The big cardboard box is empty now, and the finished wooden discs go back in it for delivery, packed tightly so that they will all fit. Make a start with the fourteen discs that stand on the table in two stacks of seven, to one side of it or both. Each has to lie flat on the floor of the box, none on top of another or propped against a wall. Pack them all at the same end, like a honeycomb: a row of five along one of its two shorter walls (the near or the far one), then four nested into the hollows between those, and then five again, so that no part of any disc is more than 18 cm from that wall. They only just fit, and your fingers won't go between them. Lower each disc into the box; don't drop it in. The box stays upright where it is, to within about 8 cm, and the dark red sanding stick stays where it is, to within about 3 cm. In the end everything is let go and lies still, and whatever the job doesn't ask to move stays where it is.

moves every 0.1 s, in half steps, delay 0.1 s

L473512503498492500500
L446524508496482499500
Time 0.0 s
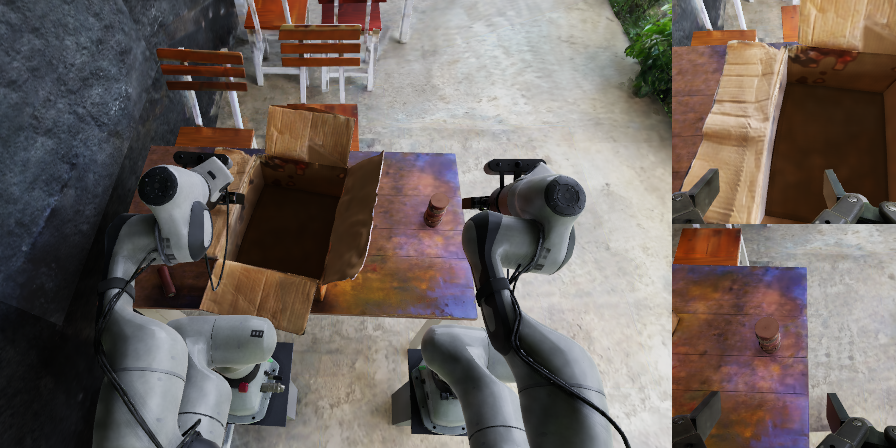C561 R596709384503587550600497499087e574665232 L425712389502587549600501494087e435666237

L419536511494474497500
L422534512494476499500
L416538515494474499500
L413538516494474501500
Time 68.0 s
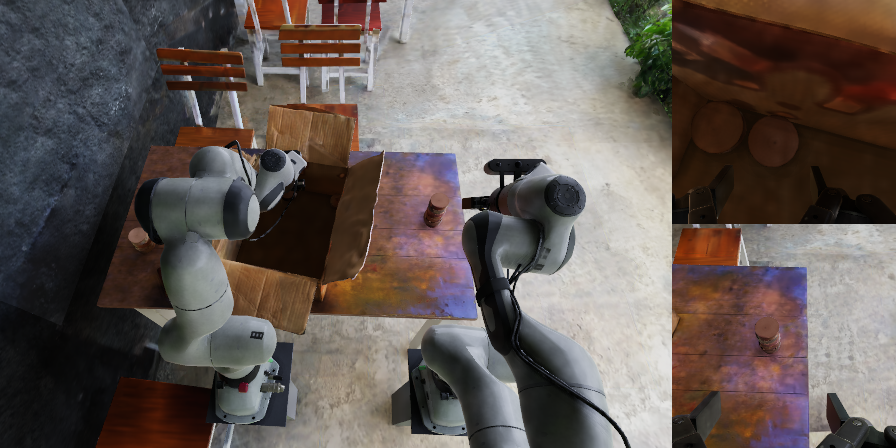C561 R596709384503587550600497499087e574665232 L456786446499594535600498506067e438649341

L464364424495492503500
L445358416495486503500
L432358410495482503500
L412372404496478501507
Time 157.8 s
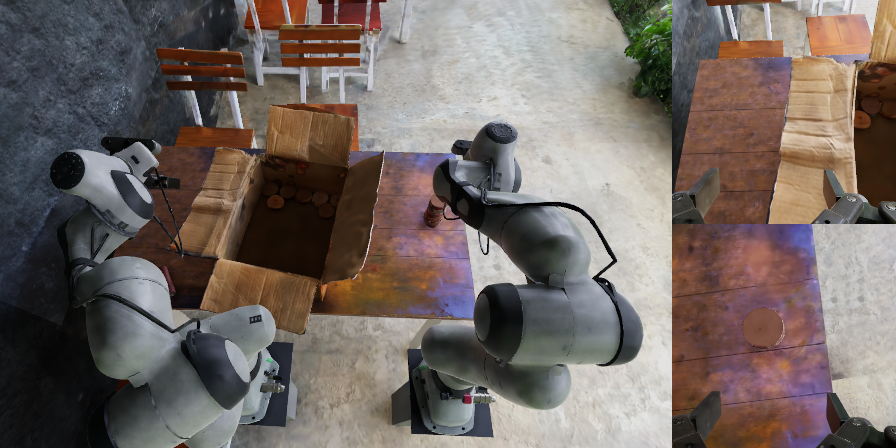C561 R592745411504599516599499484087e579637289 L383712401503585552600500494087e444646263

R492512521495506503500 L477500481492500500500
R493508517497504504500 L481502482492500500500
R493506515 L485504485492500499500
R494504511 L487506485492500499500
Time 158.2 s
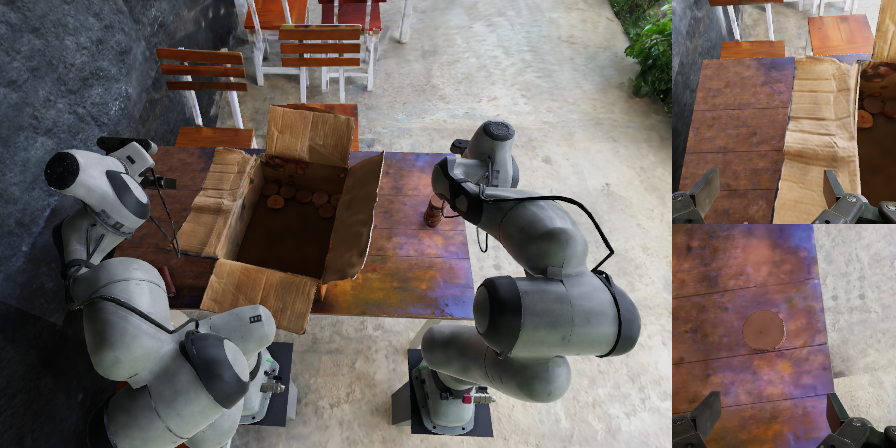C561 R591747412504599515599499483087e579637291 L382711400503585552600500494087e444646263

R494502511 L488506486492500499500
R494502511 L488506486492500500500
R494502509 L490504490494500499500
R495502507 L494502497
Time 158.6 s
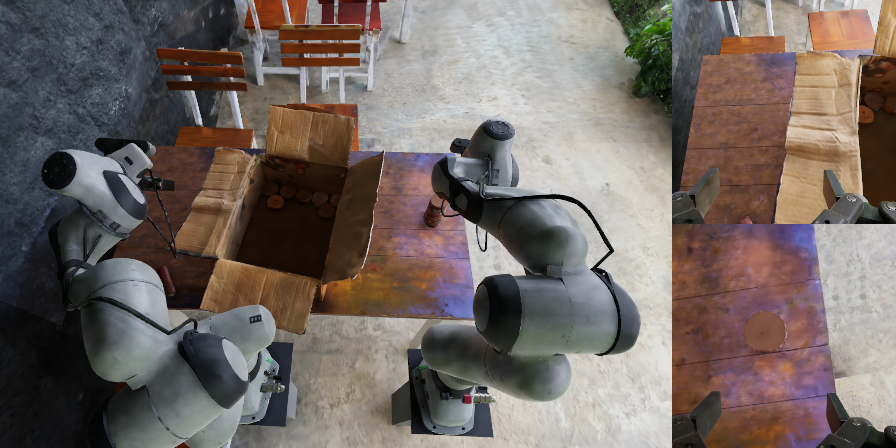C561 R591747413503599515598500483087e579637292 L380712398503587550600500494087e444646263

R497502504
L503500505
L507500505
R503498496 L507498503
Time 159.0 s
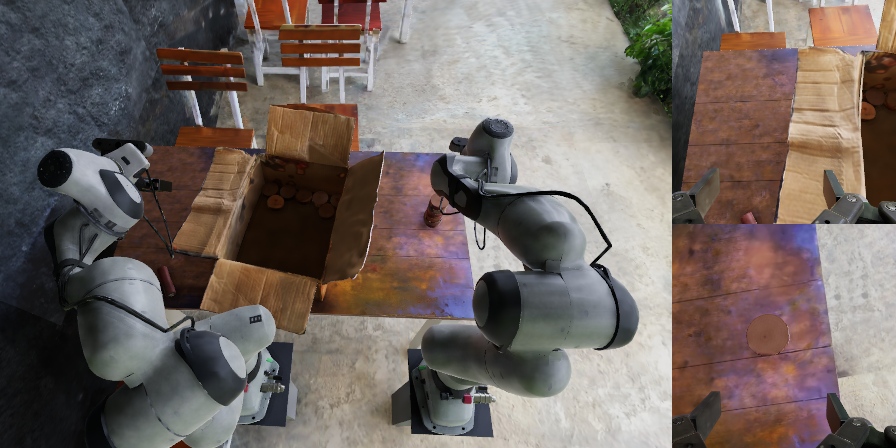C561 R590747414502599514598500482087e579637294 L379712398503587549600500493087e443645264

R503498496 L504498501
R503498496
R503498496
R503498496
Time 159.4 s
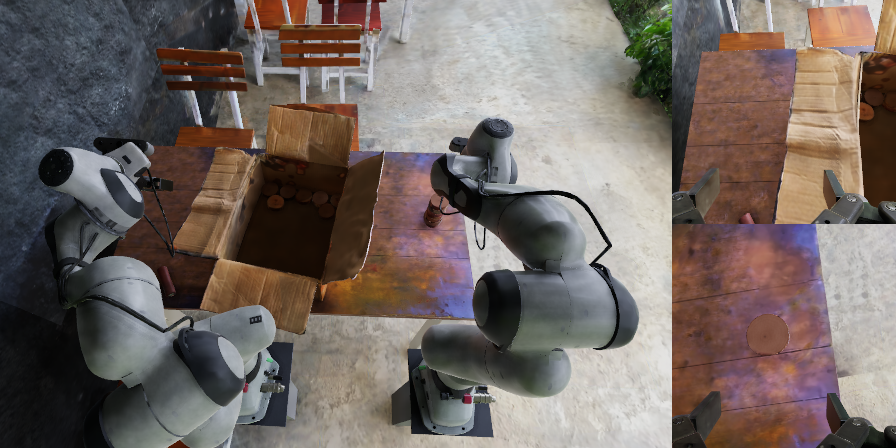C561 R590747414502599514598500482087e579637294 L380712398503587549600500494087e442645264

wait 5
R496520520
R493540539
R489558557
R491578571
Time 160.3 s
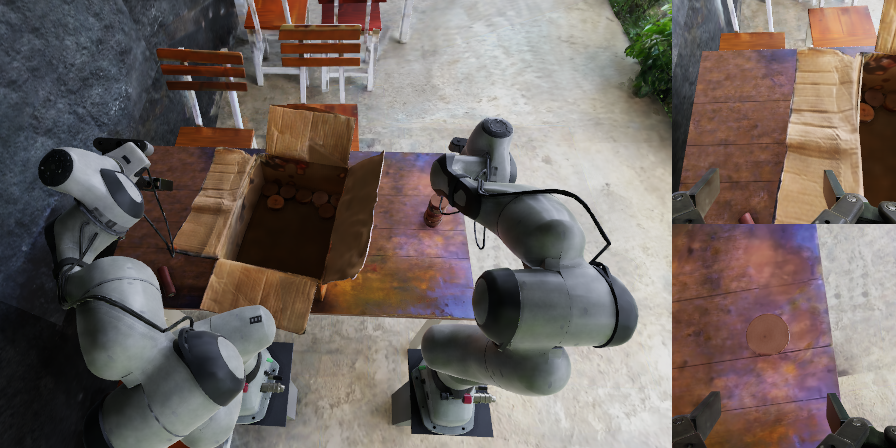C561 R590749415502599514598500482087e580637296 L380712398503587549600499494087e442645264

R492594576
R494584566
R496582554
R498574544
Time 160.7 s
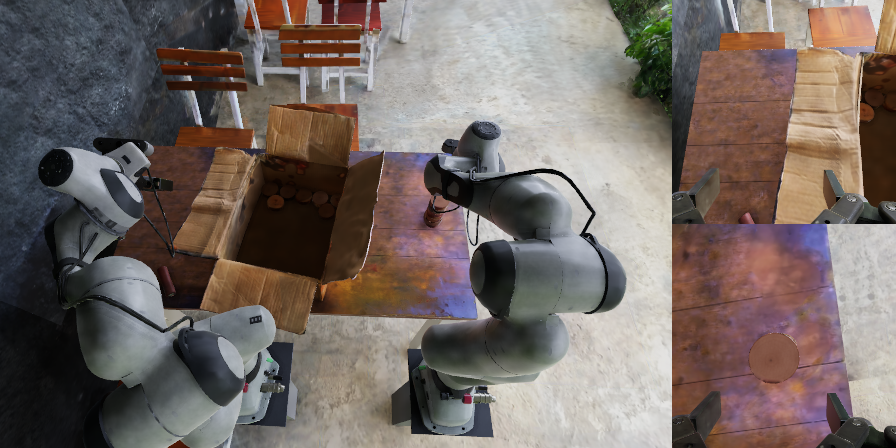C561 R588761423501599513598501482087e581638309 L380712398503587549600499494087e442645264

R499566536
R501550529
R502544523
R501540518
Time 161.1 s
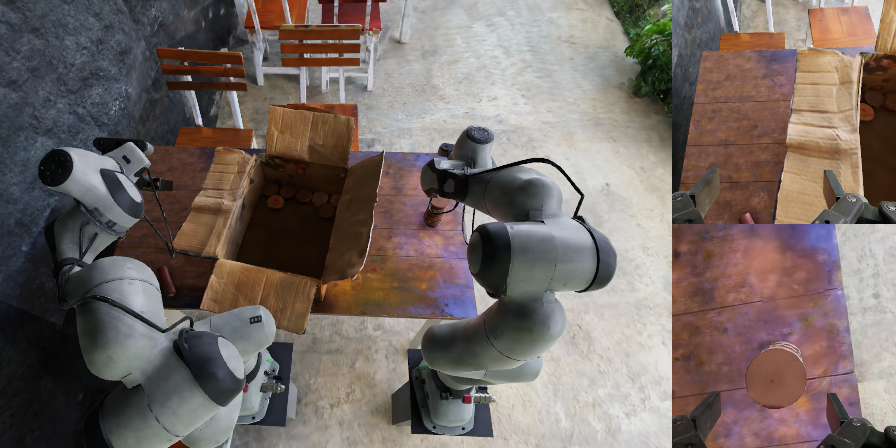C561 R588769426501599512598501481087e582640317 L380712398503587549600500494087e442645264

R501538516
R501536514
R502534513
R502534513
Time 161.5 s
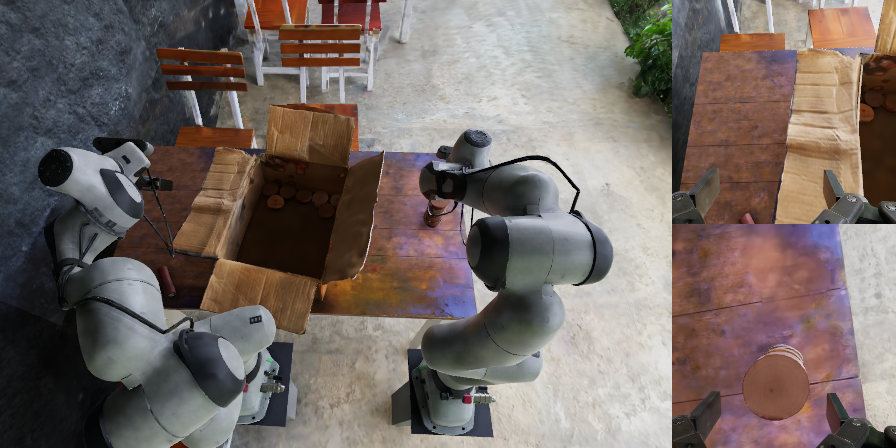C561 R588772427501599513598502481087e582641319 L380711398503587549600500494087e442646263

R502532511
R502532511
R502528511
R502522509
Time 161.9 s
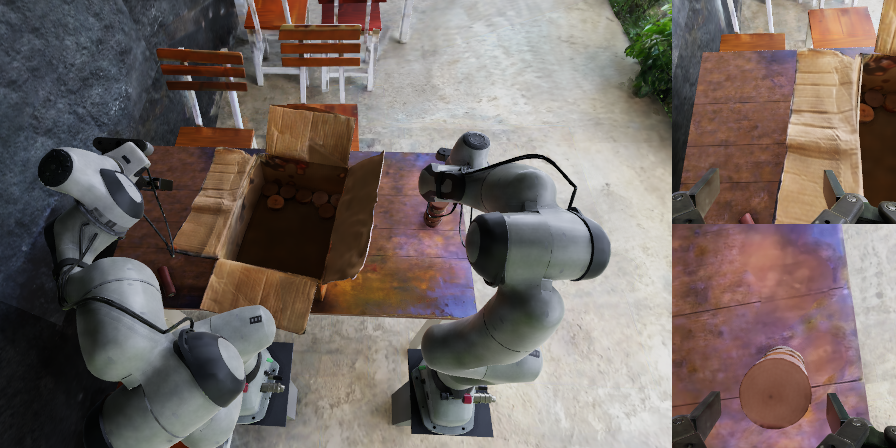C561 R588775427501599512598502481087e582642321 L380711398503587549600500494087e442646263

R502518509
R502514509
R502512509503498494500
R502512509
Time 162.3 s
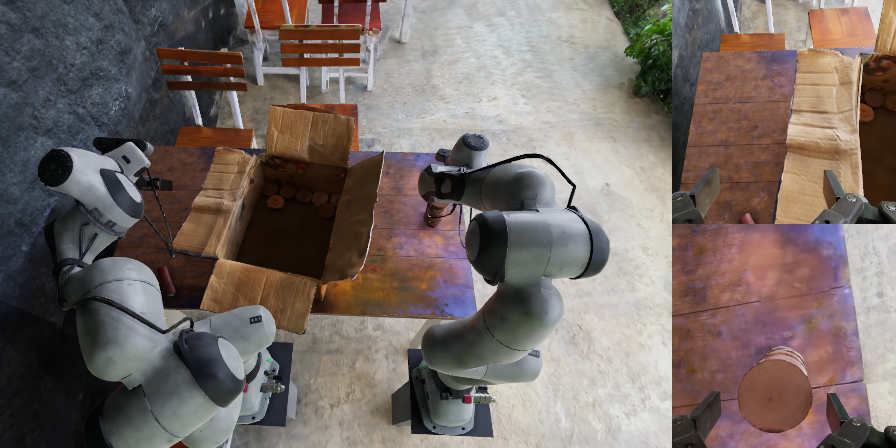C561 R588776428501599513598501481087e583642323 L380712398503587549600500494087e442646263

R501512506
R499510504
R498506502
hold
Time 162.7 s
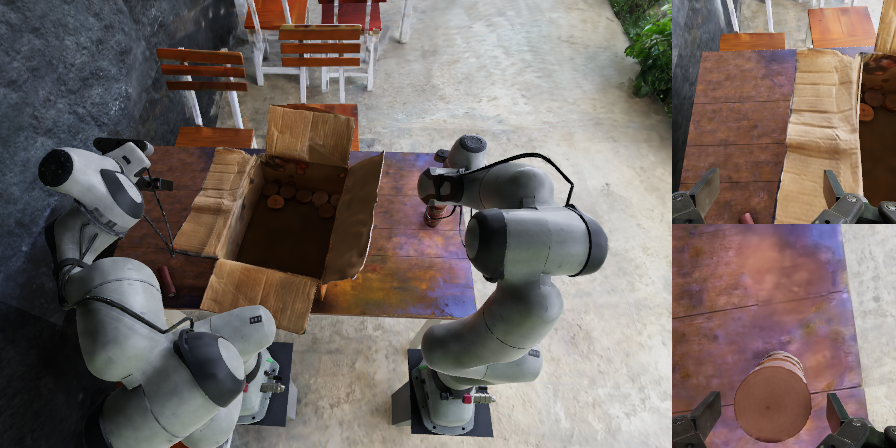C561 R588777428503599514598500482087e583642324 L380712398503587549600500494087e442646263

hold
hold
R502496498
R504496499
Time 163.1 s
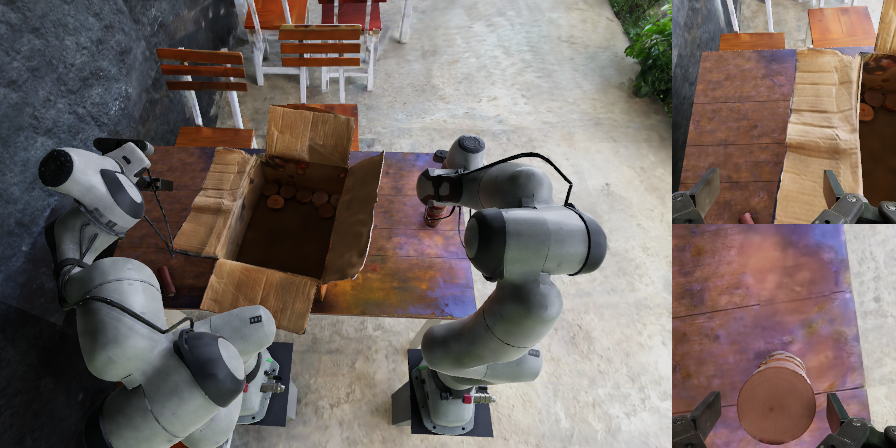C561 R588778429503599514598500482087e583643324 L380712398503587549600499494087e442646263

R504496499
R502496498
hold
hold
hold
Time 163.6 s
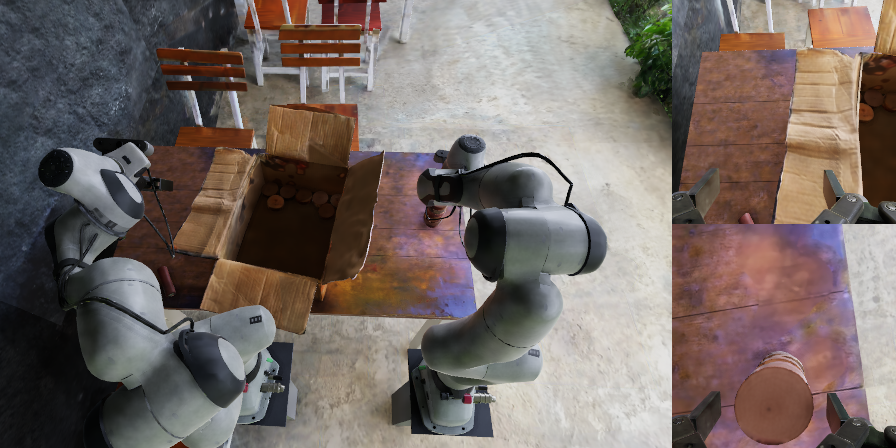C561 R588778429503599514598500482087e583643324 L380712398503587549600500494087e442646263

R500496498500500500460
R500496498500500500460
R500498498500500500460
R500498498500500500471
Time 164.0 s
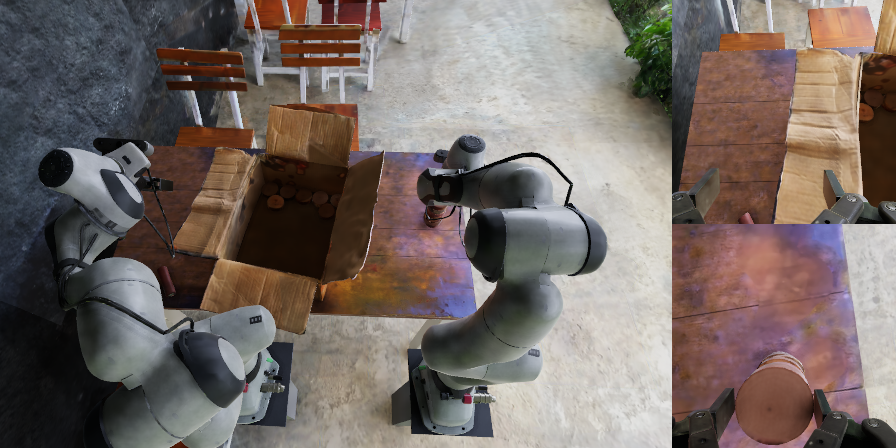C561 R588777429503599514598500482065e583642324 L380712398503587549600500494087e442646263

R500500498500500500479
R501502496500500500479
R501502496500500500479
R501502496
R499502496
R499502496
R498500498
R488454498
R476406497
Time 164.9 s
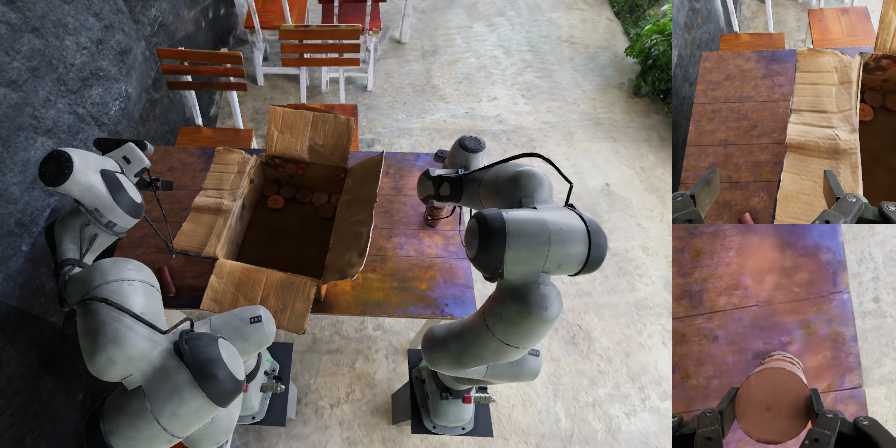C561 R588777429503599514598500482061e582642323 L380712398503587549600500494087e442646263

R458366494
R444342495
R428340494
R420348495
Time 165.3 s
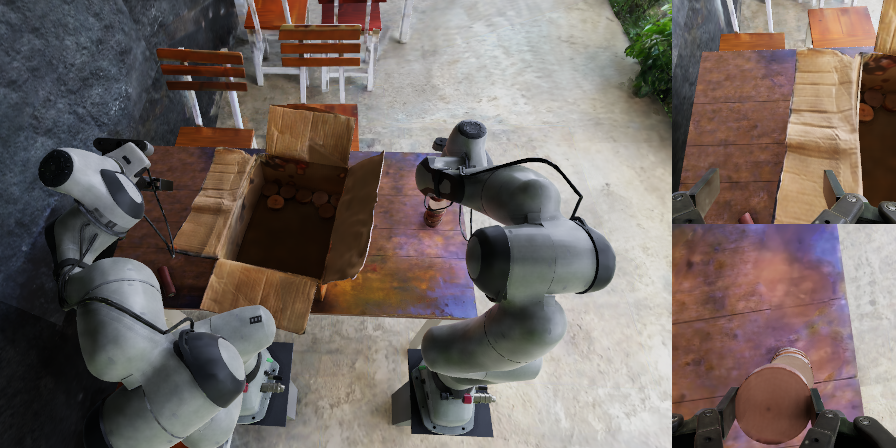C561 R583760428504599515598499482061e580639313 L380712398503587549600500494087e442646263

R411362495
R407370499
R396380503495502505490
R387384503495502505490
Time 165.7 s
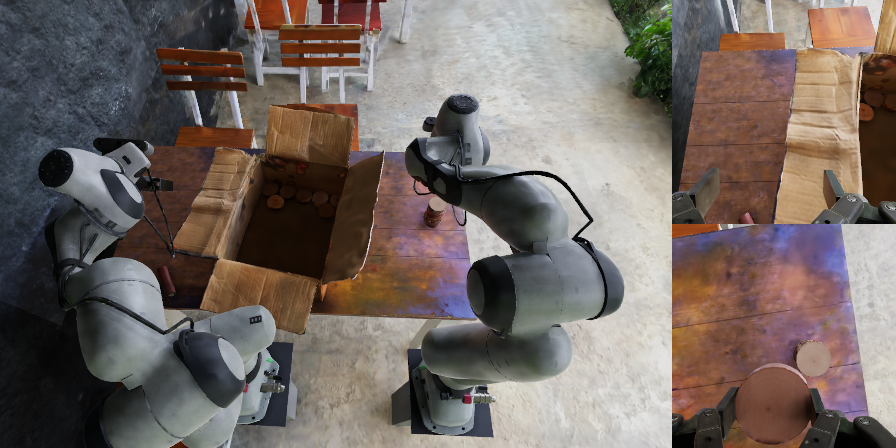C561 R569736427505599516598498482061e578637301 L380712398503587549600500494087e442646263

R389406505495502505490
R393428506495500505490
R399444507495500505490
R424464506495500505490
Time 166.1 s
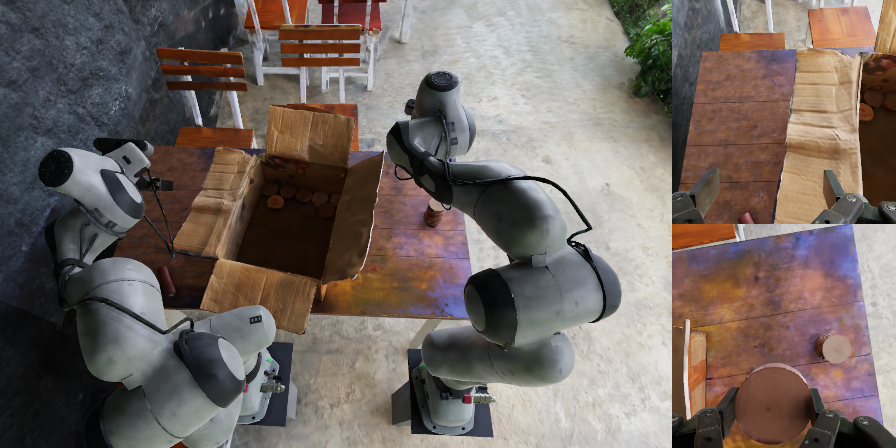C561 R555723426505599516598498481061e576637299 L380712398503587549600500494087e442646263

R421476509495500505490
R413486510495500505490
R398492511493500505490
R412496514493500505490
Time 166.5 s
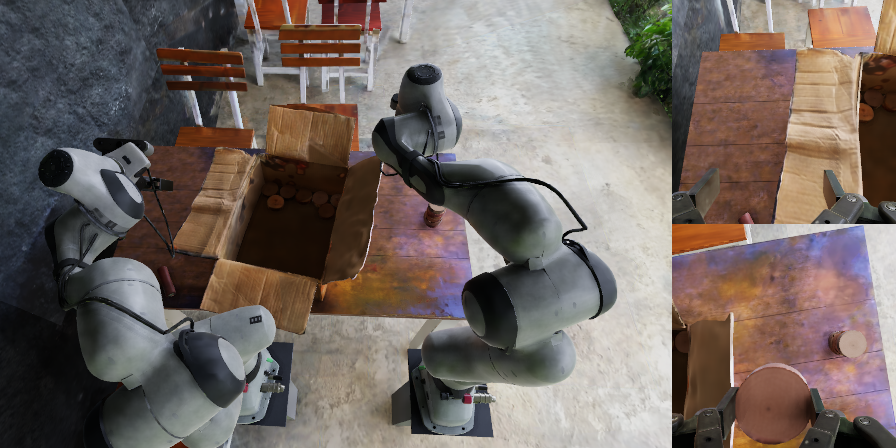C561 R546719425505599516598498481061e575637299 L380712398503587549600500494087e442646263

R410508515493500505490
R409516517493500505490
R401524516493500503490
R417522517493500503490
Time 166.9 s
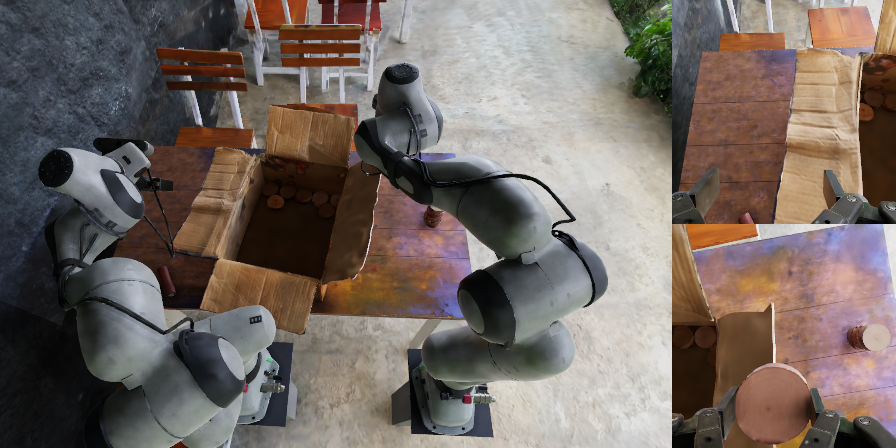C561 R534719425504599515598499480061e574637302 L380712398503587549600500494087e442646263

R417530519
R417536521
R408544521
R420538524
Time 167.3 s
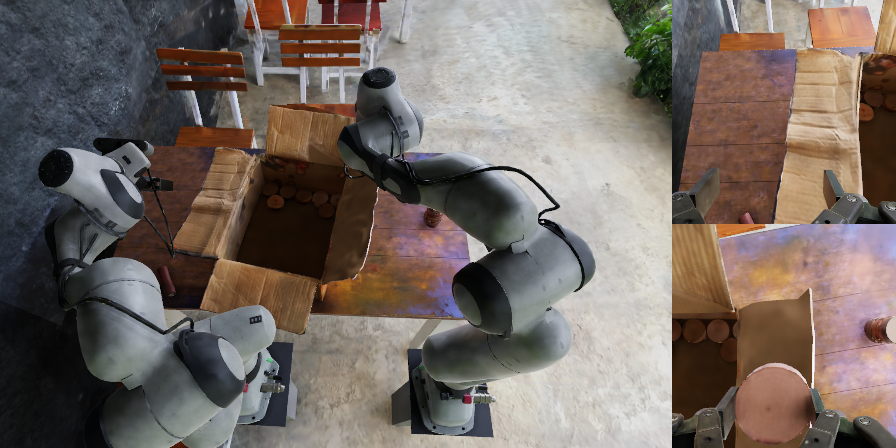C561 R523724424504599514598499480061e572638307 L380712398503587549600500494087e442646263

R420544524
R420550524
R412556524
R425548522
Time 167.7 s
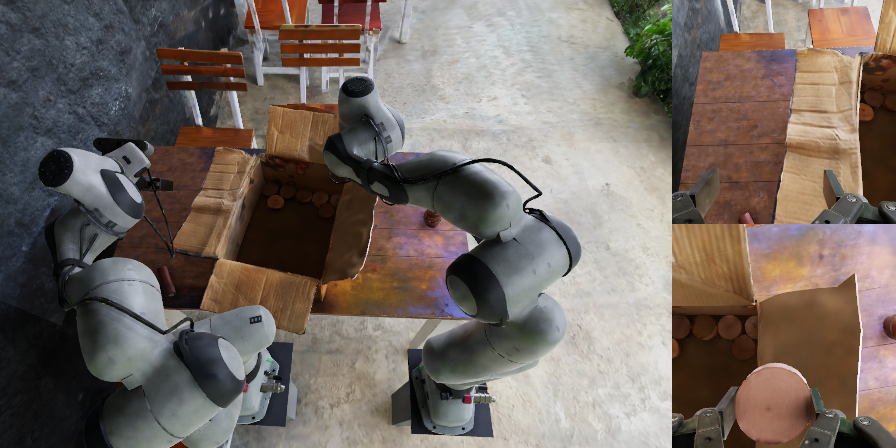C561 R513730425504599514598499480061e570640312 L380712398503587549600500494087e442646263

R423552522
R423556522
R417564521
R429554521
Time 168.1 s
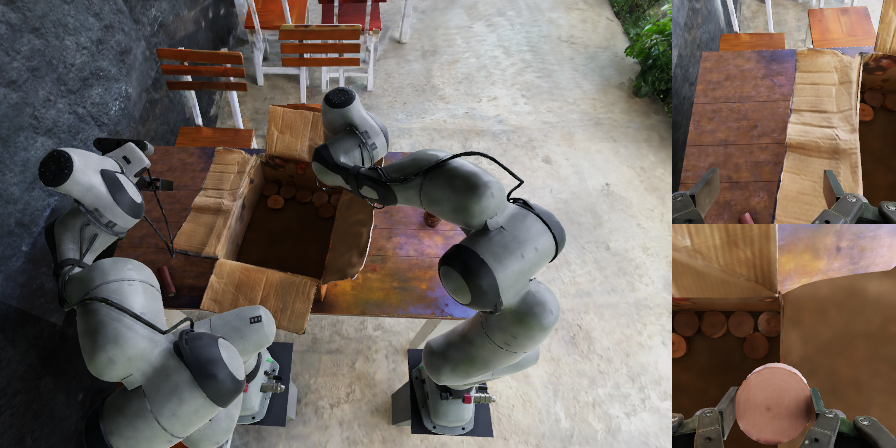C561 R504738425504599514598498480061e568642318 L380712398503587549600500494087e442646263

R427558519
R427562521
R421570520
R431558520
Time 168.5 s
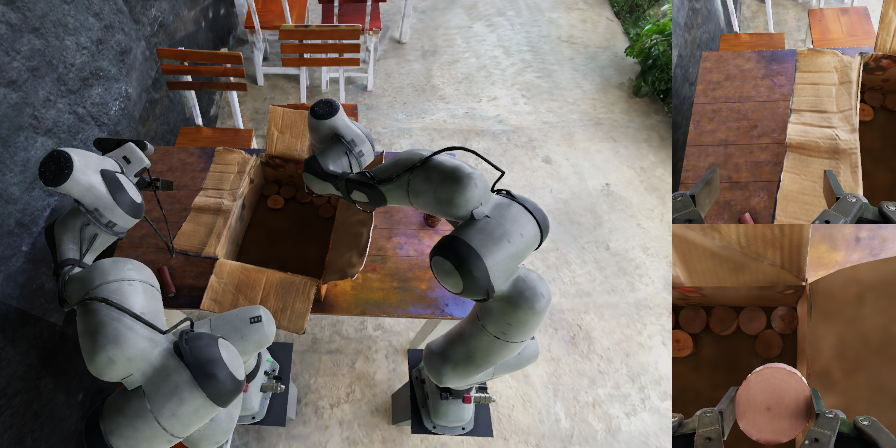C561 R496746425504599514598498480061e565644324 L380712398503587549600500494087e442646263

R430564517
R427566519
R423574518
R433562518
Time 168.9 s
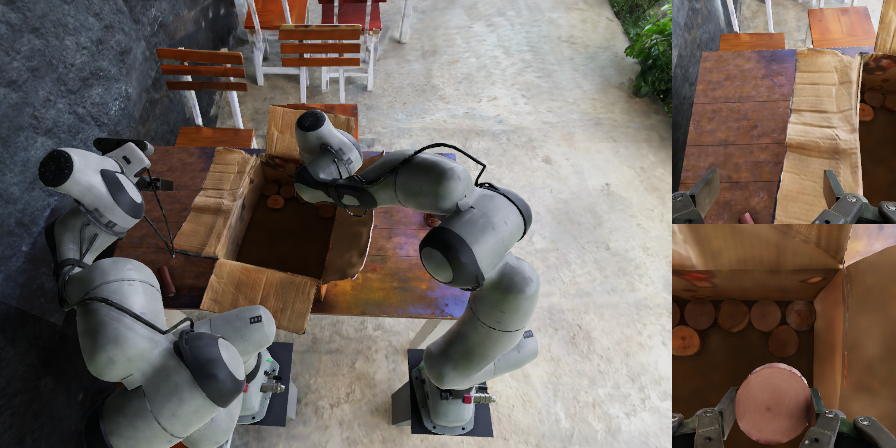C561 R487756425504599514598498481061e561648331 L380712398503587549600500494087e442646263

R433568518499502504490
R435572520
R431578520
R441566519
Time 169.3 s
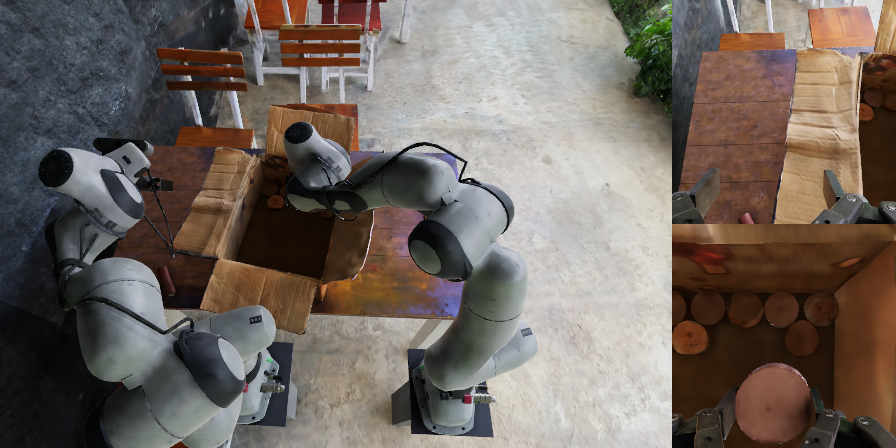C561 R480764424504599514598498480061e557652336 L380712398503587549600500494087e442646263

R439572519
R439576521
R435584520
R443570520
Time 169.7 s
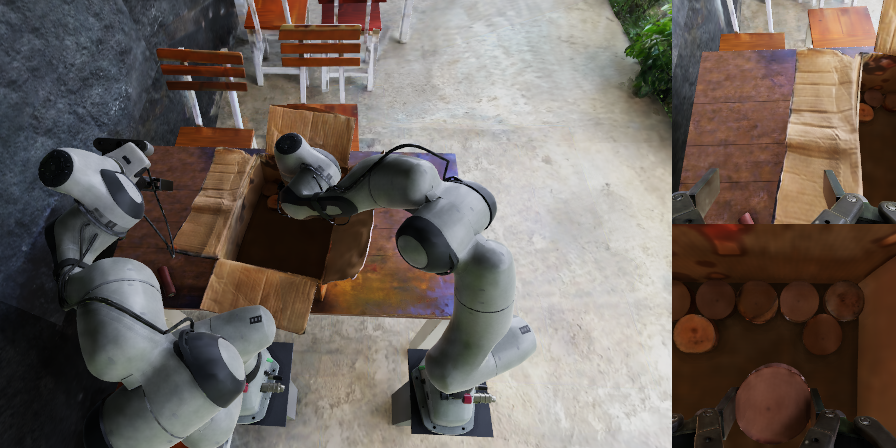C561 R473774424504599514598499481061e552658341 L380712398503587549600500494087e442646263

R443576520
R445580520
R443586520
R450576519
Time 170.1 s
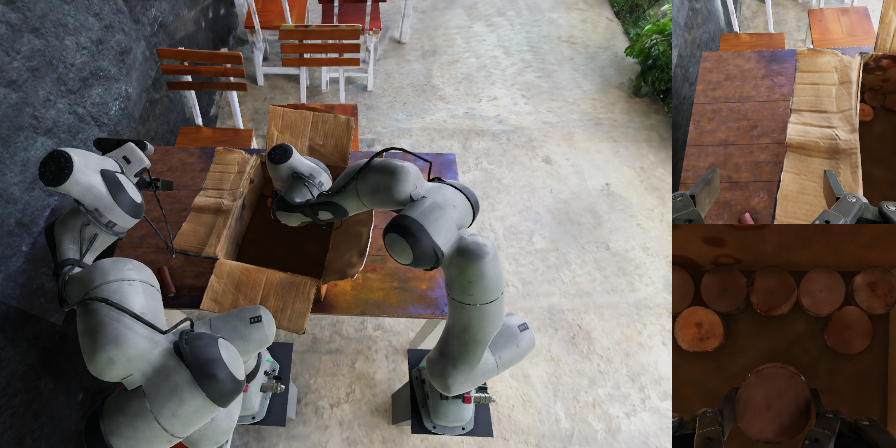C561 R466785424504599514598499481061e547665346 L380712398503587549600500494087e442646263

R456572518
R464564520
R470558519
R474552519
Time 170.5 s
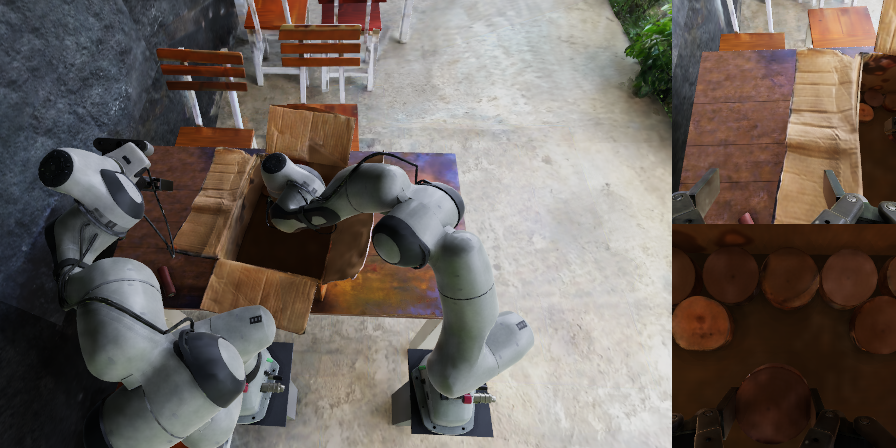C561 R462793424504599514598499481061e543670348 L380712398503587549600500494087e442646263

R478546518
R481540517
R481536517
R481534515
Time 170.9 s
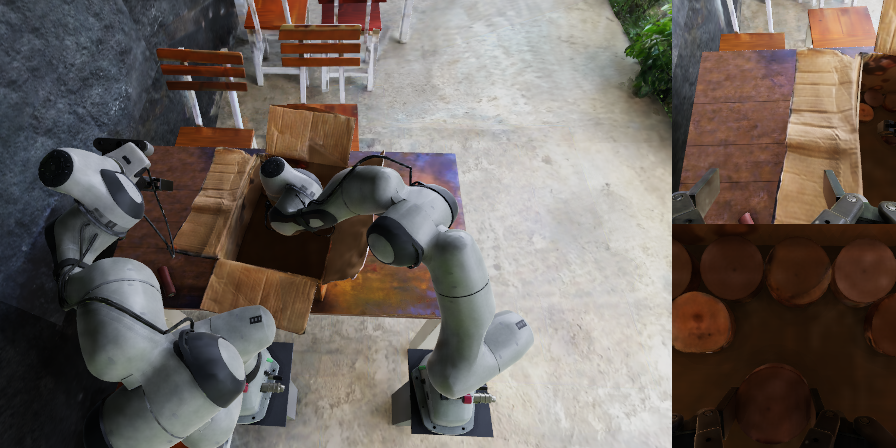C561 R460798424504599514598499481061e541674350 L380712398503587549600500494087e442646263

R481534515
R481534515
R485530513
R487526514
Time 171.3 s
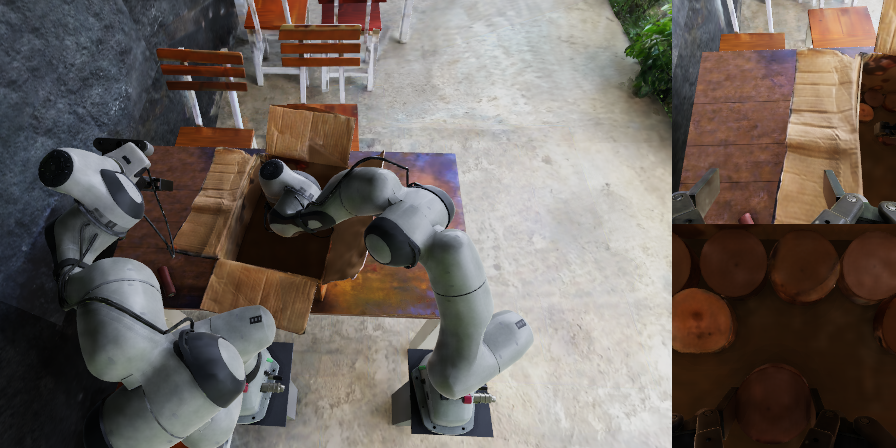C561 R459801424504599514598499481061e540676350 L380712398503587549600500494087e442646263

R489520514
R489518514
R489516514
R489516514
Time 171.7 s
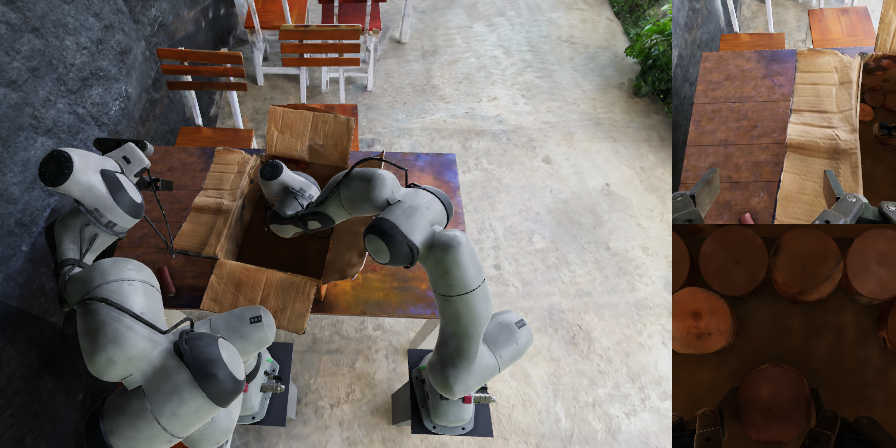C561 R459801425504599514598499481061e539677351 L380712398503587549600500494087e442646263

R490516512
R492514509
R495508505
hold
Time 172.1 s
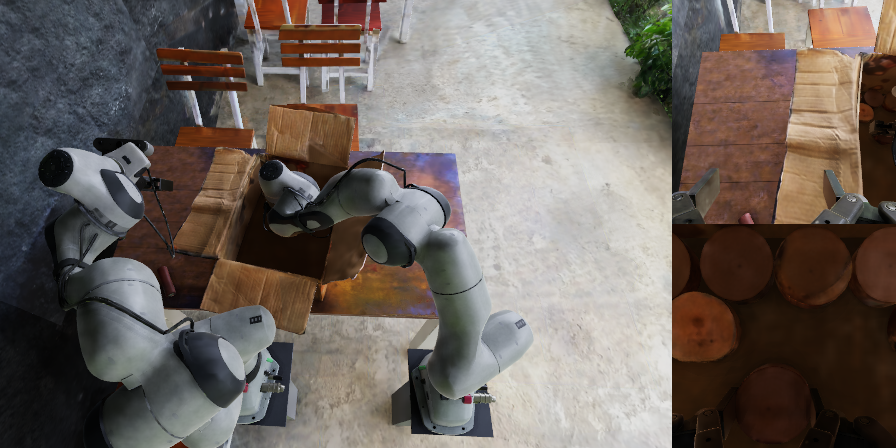C561 R458803426503599514598500480061e539679352 L380712398503587549600500494087e442646263

R500496498
R503494496
R503494496
R503494494
R503494496
R503494496
R503496496
R503496496
R503496494
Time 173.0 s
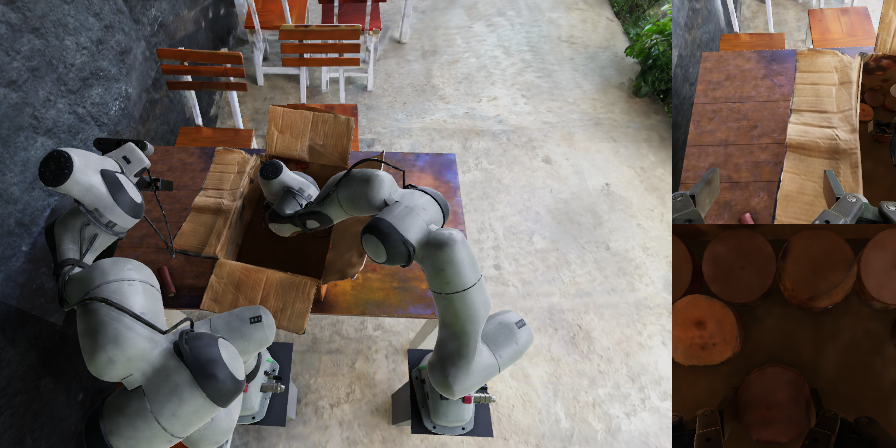C561 R457803427503599514598500480061e538680352 L380712398503587549600500494087e442646263

R505498495
R505500495
R505500495
R505500495
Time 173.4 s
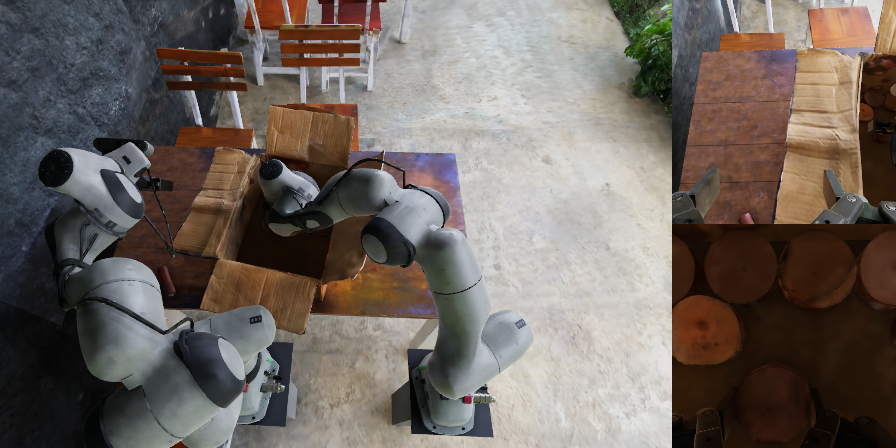C561 R457803427503599514598500480061e538679352 L380712398503587549600500494087e442646263

R505500497
R503500496
hold
hold
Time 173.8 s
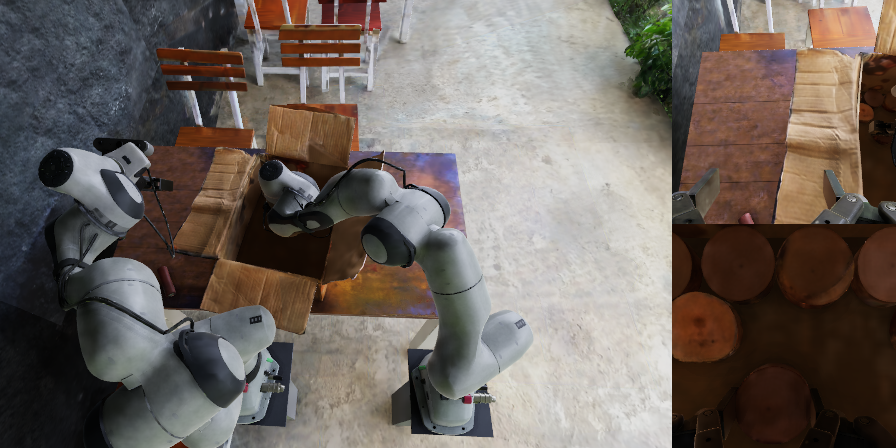C561 R458803426503599514598500480061e538679352 L380712398503587549600500494087e442646263

hold
hold
R500500502500500500516
R500500502500500500516
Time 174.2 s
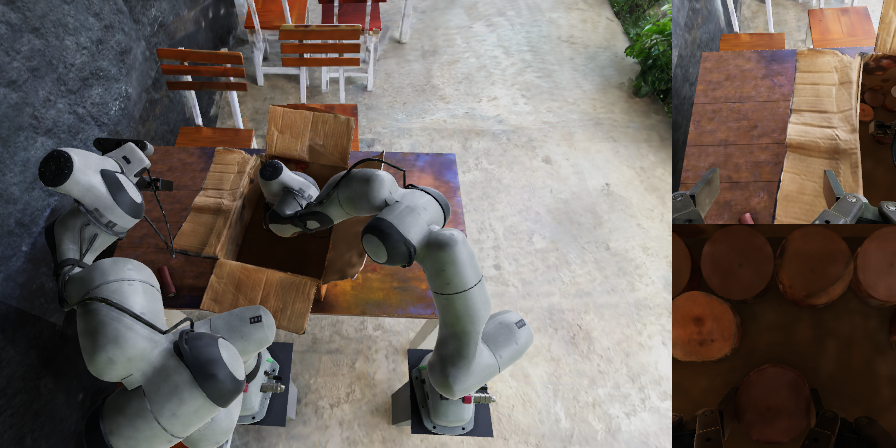C561 R458803426503599514598500480061e538679352 L380712398503587549600500494087e442646263

R500500502500500500516
R500500502500500500509
hold
hold
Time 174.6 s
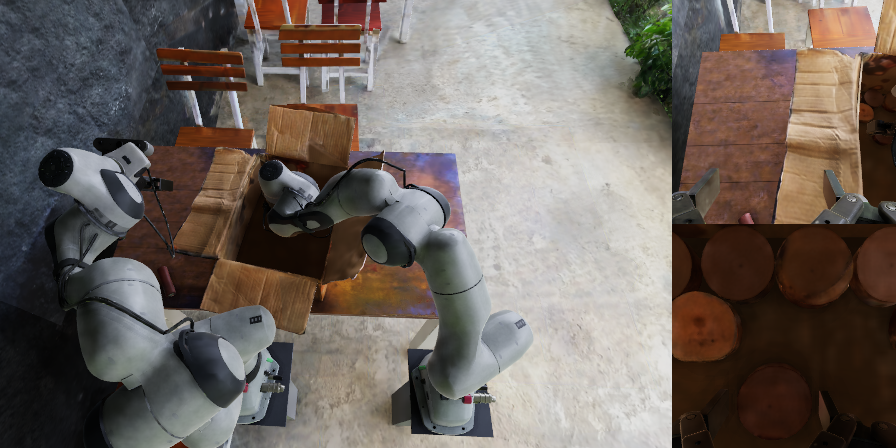C561 R458803426503599514598500480077e539678352 L380712398503587549600500494087e442646263

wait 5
R499494471
R497488442
R497484432
R494478415
R495472407
R497476418
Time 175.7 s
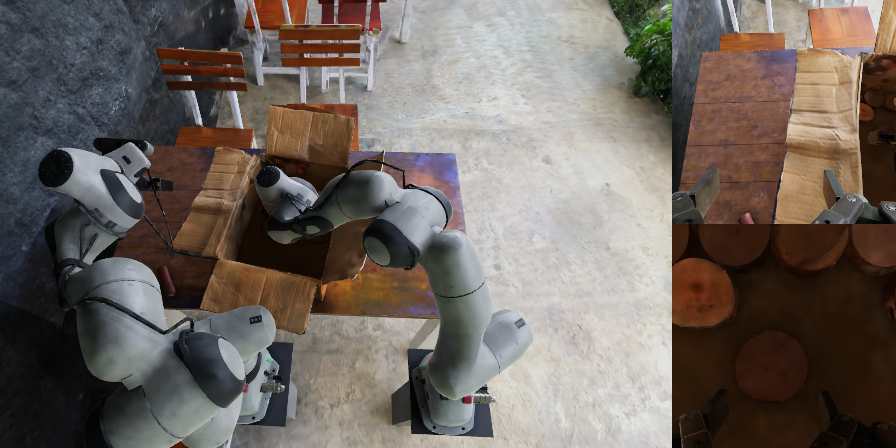C561 R457802417504599512598499480077e539675349 L380712398503587549600500494087e442646263

R496498467
R493520517
R493526535502500502460
R492524533502500502460
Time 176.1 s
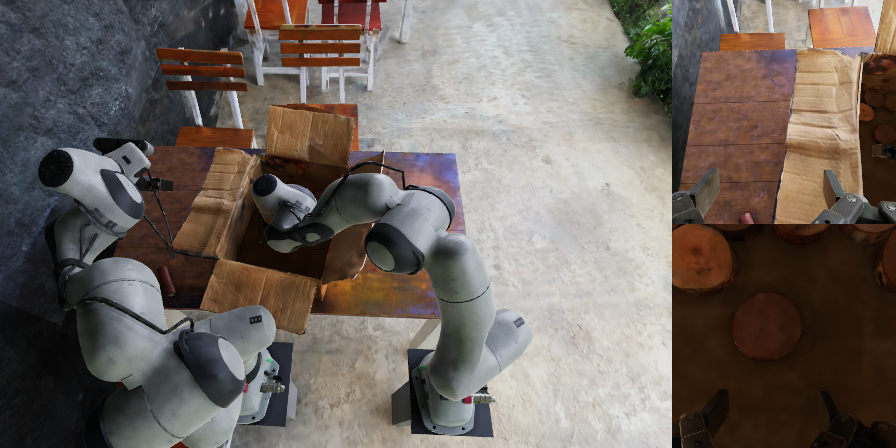C561 R457800411504599513598498479076e539671346 L380712398503587549600500494087e442646263

R485520524501498504460
R481516515501496504474
R481512513501496504490
R483510513
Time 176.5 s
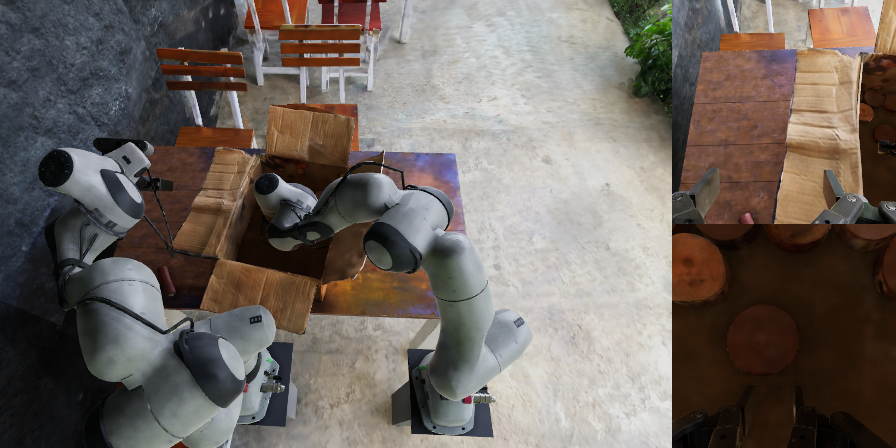C561 R457802413504599513598498478034e538672347 L380712398503587549600500494087e443646263

R486510512
R490508508
R495506505
hold
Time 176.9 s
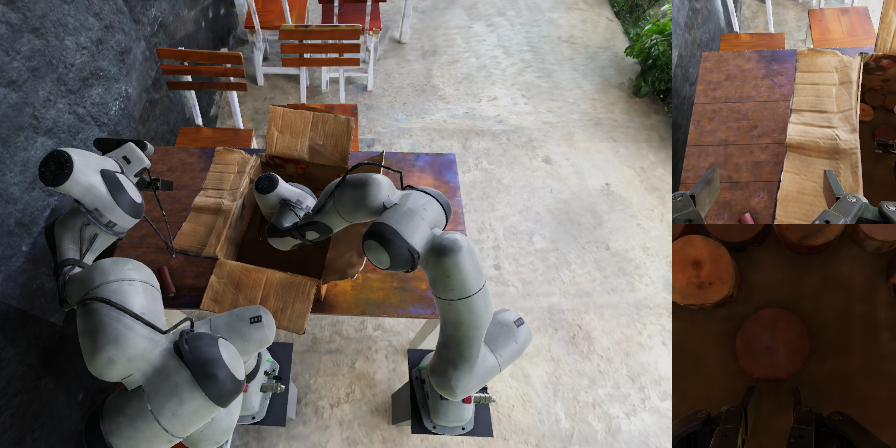C561 R455803414503599513598500479032e538674348 L380712398503587549600500494087e443646263

hold
R502496500
R502496498
R506498523
